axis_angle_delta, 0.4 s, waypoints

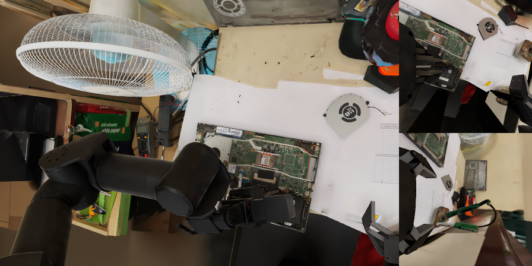R 247 -223 104, 94 17 -29, 19 -98 2, 107. L 170 31 63, 10 -26 -96, -93 -36 0, 24. Camera 325 -144 855, -5 44 -90, 18 -88 -44

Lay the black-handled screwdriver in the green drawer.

left position: -0.3 0.1 -2.9; rotation: 0.60 0.44 0.67 0.6; gripper: 2.6
